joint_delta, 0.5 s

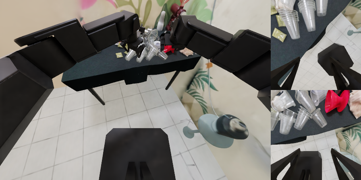R joints -70 30 71 -83 -64 -49 78, 694 -183 147, 36 -1 -93, -1 -100 0, 85. L joints 74 -15 -75 73 69 17 -86, 667 33 142, 14 -9 -99, -60 -80 -1, 84. Torso joints 133. Base. Camera 219 26 454, 51 -1 -86, 0 -100 1

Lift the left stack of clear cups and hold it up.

R500500500500500500500501 L500500500500500500500499 B520515492
